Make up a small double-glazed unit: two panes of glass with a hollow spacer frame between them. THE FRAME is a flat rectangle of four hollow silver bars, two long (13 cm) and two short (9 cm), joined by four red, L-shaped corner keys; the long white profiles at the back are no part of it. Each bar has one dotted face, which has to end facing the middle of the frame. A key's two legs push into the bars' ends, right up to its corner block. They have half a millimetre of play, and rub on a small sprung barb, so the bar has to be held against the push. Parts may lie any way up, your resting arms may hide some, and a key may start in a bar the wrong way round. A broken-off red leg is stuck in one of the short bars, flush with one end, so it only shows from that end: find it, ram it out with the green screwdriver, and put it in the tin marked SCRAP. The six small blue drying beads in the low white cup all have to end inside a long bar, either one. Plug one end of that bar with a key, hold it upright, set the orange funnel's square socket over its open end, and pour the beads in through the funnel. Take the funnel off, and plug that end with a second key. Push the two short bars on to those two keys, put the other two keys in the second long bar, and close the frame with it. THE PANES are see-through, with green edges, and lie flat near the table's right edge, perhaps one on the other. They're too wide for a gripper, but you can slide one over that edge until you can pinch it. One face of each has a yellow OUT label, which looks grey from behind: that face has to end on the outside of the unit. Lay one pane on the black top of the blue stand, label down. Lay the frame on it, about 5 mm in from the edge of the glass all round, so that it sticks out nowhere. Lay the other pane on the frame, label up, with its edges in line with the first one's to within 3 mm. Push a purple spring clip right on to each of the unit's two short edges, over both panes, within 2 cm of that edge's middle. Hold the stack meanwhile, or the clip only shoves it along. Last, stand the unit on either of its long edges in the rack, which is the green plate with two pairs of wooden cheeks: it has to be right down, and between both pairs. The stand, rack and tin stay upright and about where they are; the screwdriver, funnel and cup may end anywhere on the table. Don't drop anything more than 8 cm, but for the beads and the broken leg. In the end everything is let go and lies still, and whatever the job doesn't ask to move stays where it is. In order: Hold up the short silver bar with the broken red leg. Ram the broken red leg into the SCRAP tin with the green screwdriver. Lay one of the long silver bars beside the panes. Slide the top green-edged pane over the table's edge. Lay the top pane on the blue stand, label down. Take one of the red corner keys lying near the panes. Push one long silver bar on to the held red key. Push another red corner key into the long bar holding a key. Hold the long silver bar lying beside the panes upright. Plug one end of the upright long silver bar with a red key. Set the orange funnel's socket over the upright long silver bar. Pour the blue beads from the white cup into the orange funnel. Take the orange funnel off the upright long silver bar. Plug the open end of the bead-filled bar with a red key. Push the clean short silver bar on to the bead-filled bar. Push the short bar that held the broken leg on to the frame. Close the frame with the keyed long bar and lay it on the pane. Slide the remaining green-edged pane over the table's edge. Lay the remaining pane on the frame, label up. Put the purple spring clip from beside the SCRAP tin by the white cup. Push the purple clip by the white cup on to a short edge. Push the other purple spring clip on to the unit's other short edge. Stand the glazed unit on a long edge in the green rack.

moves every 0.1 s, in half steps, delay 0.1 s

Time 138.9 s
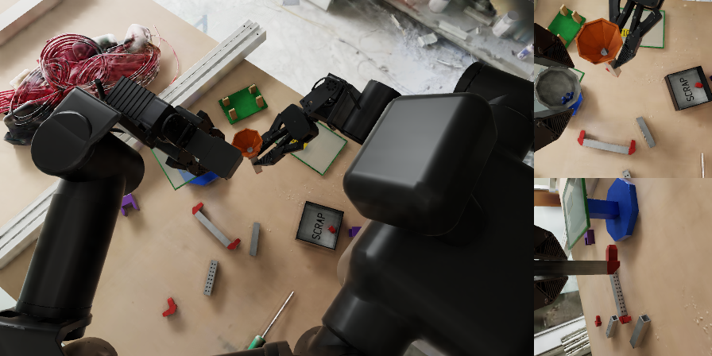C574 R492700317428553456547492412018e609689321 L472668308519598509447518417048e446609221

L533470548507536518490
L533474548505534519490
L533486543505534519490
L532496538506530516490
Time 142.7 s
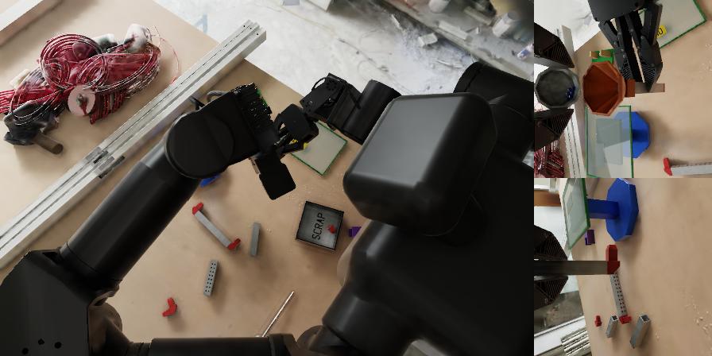C574 R492700317428553456547492412018e609689321 L485667326482588544412506452048e447606231

L507506489531498516490
L508508488530498517490e493552464
L508510485527498514490e497558469
L508510488525500511490
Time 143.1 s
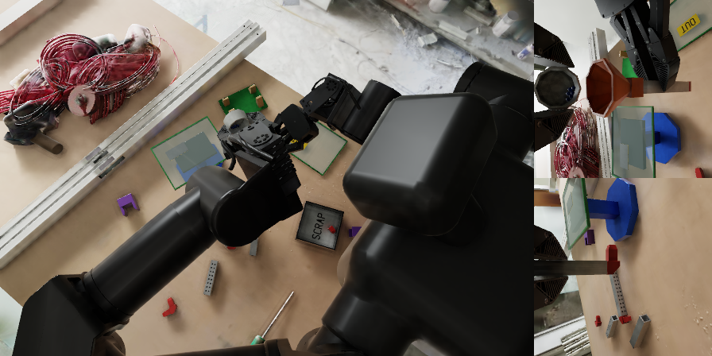C574 R492700317428553456547492412018e609689321 L485666326470572563412505452048e446614223

L505510488519498510490
L504508489519498510490
L505506491519500510490
L504510489519498510490
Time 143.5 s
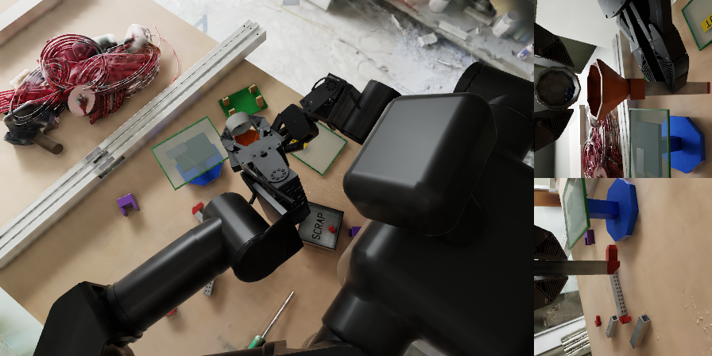C574 R492700317428553456547492412018e609689321 L486666325464556574412506453048e446622219

L504508489519498510490
L505512488518498509490
L504510489518498509490e512556480
L505512491518498509490
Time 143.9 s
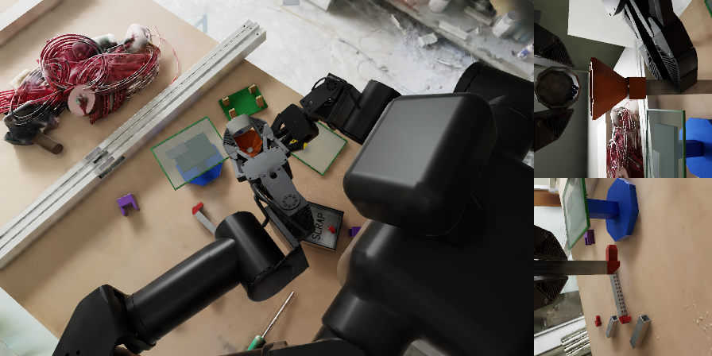C574 R492700317428553456547492412018e609689321 L486665324459540582412505453048e447631216

L504512489518498509490
L502512490518498509490
L501512492519496510490
L501514492514496507490
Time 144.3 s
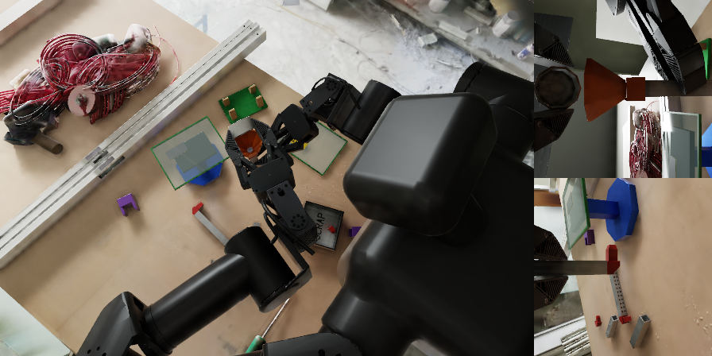C574 R492700317428553456547492412018e609689321 L487664324455523586412505453048e450640212

L502516493508498504490
L500508497
L499508498
hold
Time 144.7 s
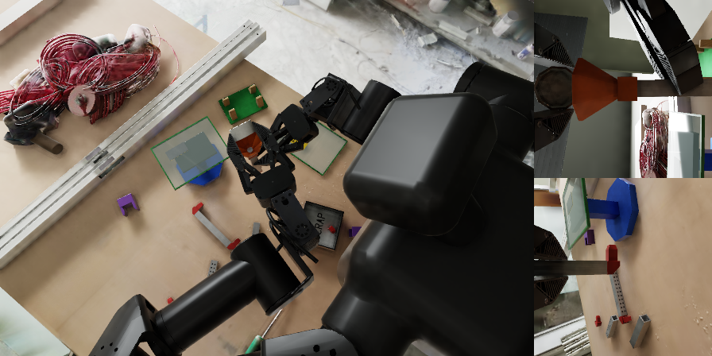C574 R492700317428553456547492412018e609689321 L487666323454516587412506452048e452644211

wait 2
R502504512 L497498500495500497490
R501508523500502500490 L497496500489500493490
R503518550500508497490 L495484504482502491490
R504524564499510498490 L497482505477502488490
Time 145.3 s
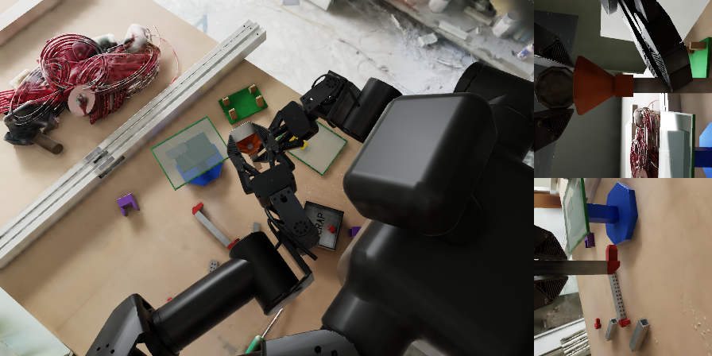C574 R492701321427553457546492412018e609689322 L487668322455525586412506452048e451642212

R503518550500508500490 L495472507488502495490
R504520551499508498490 L496474508488502495490
R503522560499508498490 L497486505478502490490
R503522563500510500490 L495472509484502493490
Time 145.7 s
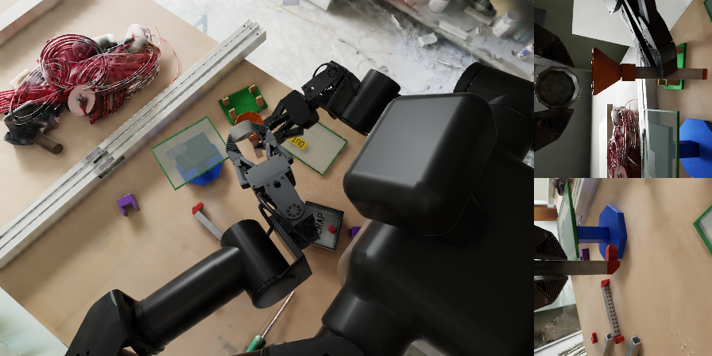C574 R493704331425554461542492409018e610689322 L487667322459542581412507452048e448633215

R503520563500510500490e495502494 L493470511482502491490
R504524567499510498490 L494474508474502488490
R503518550500508500490 L491470510485502494490
R501510533 L490472513486500493490
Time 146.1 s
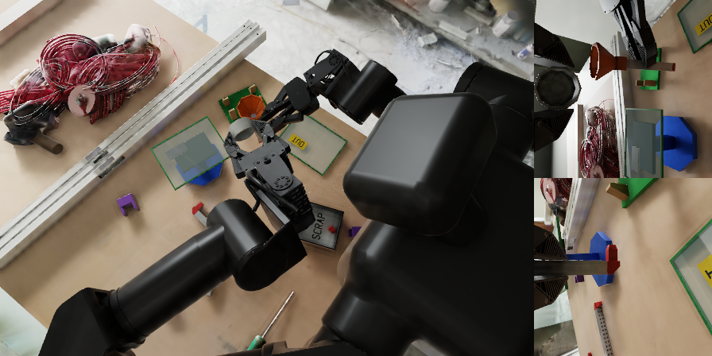C574 R494708343423554465536492407018e610689322 L487666322465559573412507452048e446623218

R501510526498504501490 L497490505476498484490
R501508520 L496498508481492480490e501490523
R501502507 L501518504486486477490e501516520
L512546495487480472490
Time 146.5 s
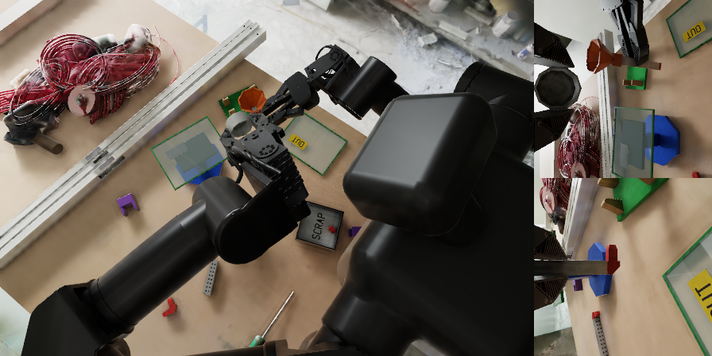C574 R494710348422554467534492406018e609689322 L486664323471573562415510448048e446618222

L514554491487478472490
L515560490486478470490
L514562488486478470490
L514560488486476470490
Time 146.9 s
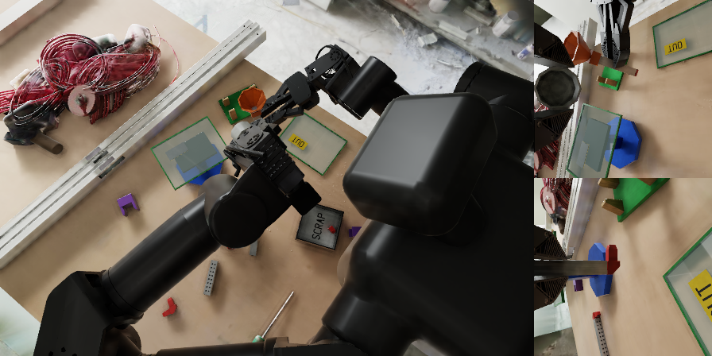C574 R494710348422554467534492406018e609689322 L489674322478583551428521434048e446624224

L515560487486476470490
L517560489486478470490
L517560489487478469490
L514560488487476469490
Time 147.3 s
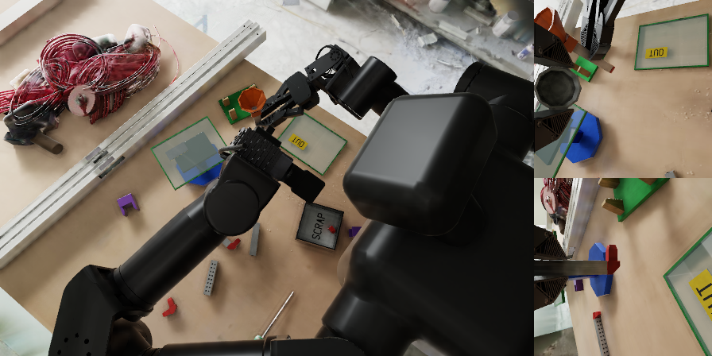C574 R494710348422554467534492406018e609689322 L491686320488591540446528421048e447631225

L514558488486476470490
L512558490487476472490
L514556491488478471490
L514558488487478469490
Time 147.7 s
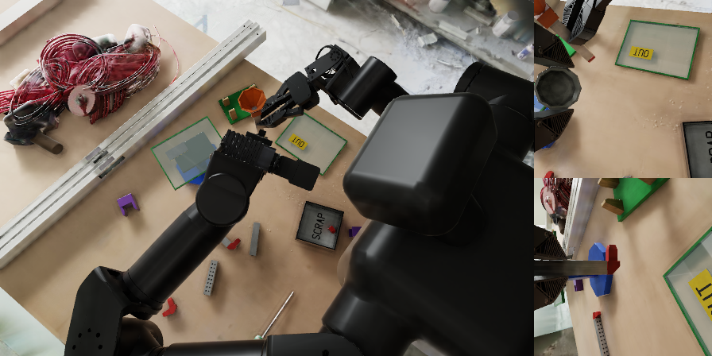C574 R494710348422554467534492406018e609689322 L494697318502595531466530411048e449639224

L509556490486476470490e517548486
L511558488486476470490e518550485
L517558489487476469490
L514558488487476469490
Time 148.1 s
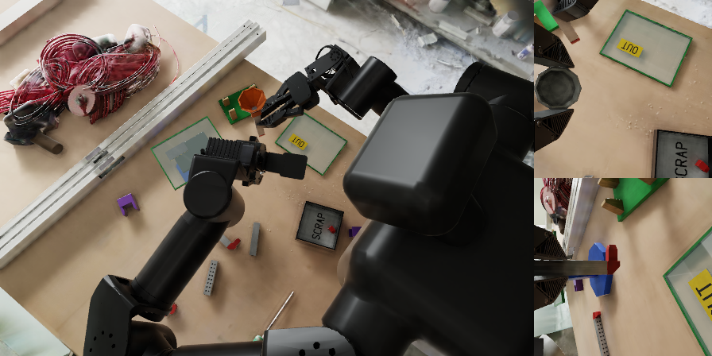C574 R494710348422554467534492406018e609689322 L497708316518595524487526404048e452647222

L509556490486474470490
L509558490486474470490
L512556490487476472490
L514556488487476472490
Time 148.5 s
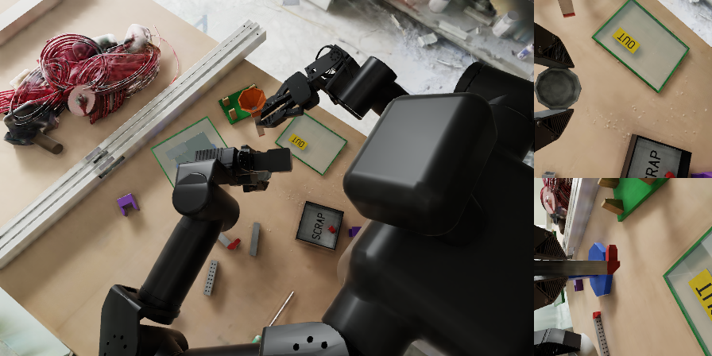C574 R494710348422554467534492406018e609689322 L499718315532593520506519402048e455653219

L515556490487476469490
L514554491488478473490
L509548492491482479490
L509534495493488482490
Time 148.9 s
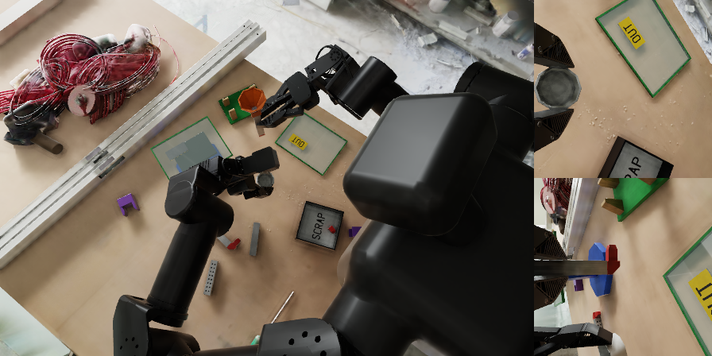C574 R494710348422554467534492406018e609689322 L501730313548586519526506404048e459659217

L505528496497494490490e517524496
L503522500499496496490e514520498
L506520501499498496490
L503516500499498496490
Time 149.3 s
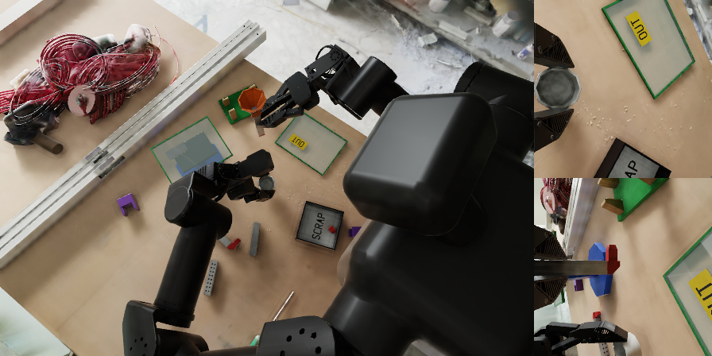C574 R494710348422554467534492406018e609689322 L502736312552583519531502405048e462663216

L501512502
L503508500
L503508500
L503512500
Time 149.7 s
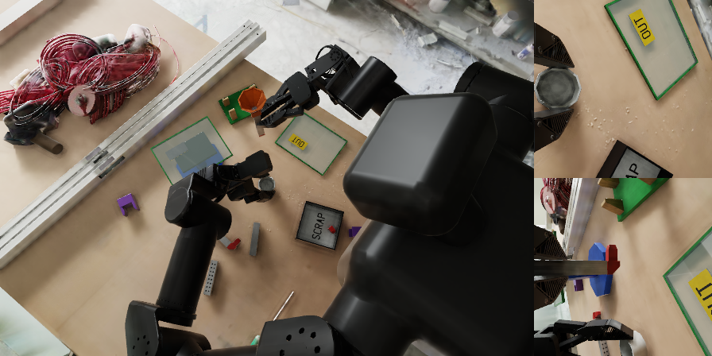C574 R494710348422554467534492406018e609689322 L502738312553582519532501405048e462664216

L501514502
L503508500
hold
hold
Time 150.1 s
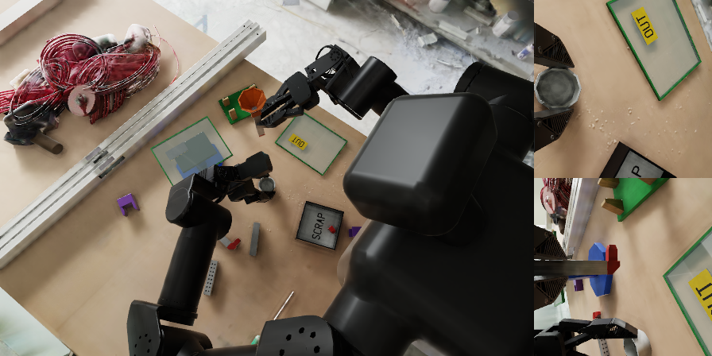C574 R494710348422554467534492406018e609689322 L502740312553582519532501405048e463665217

hold
hold
L500500500500500500519
L500500500499500498519
L500500500499500498517
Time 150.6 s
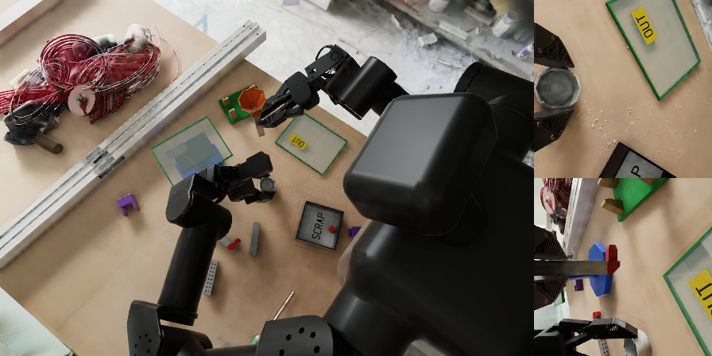C574 R494710348422554467534492406018e609689322 L503740312553582519532501405053e463665217

L500500500500500500508
hold
hold
hold
